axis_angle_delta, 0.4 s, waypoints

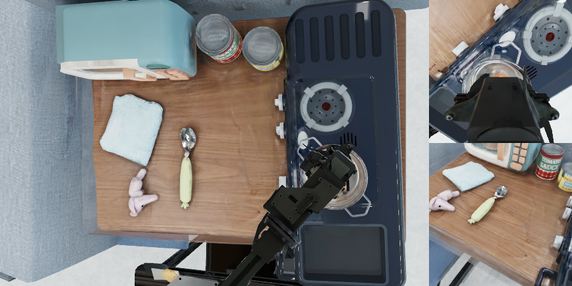R 316 -231 82, 2 -2 -100, 84 -54 3, 32. Camera 366 -222 750, -3 26 -97, 7 -96 -26

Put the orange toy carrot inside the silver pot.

position: -0.4 -0.2 -1.1; rotation: 0.63 0.41 -0.66 1.5; gripper: 4.3
